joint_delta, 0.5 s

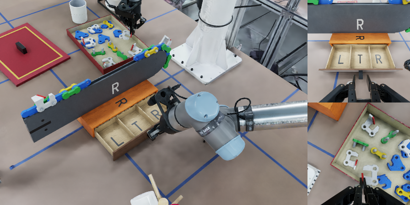R joints 10 -94 127 -79 97 57, 195 -295 69, 0 0 -100, 44 -90 0, 6. L joints -45 -114 -82 -145 -131 13, 497 211 85, 1 -50 -87, -100 0 -1, 34. Camera 936 621 904, -47 -46 -75, -75 66 7

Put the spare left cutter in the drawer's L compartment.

R506500500511507497494
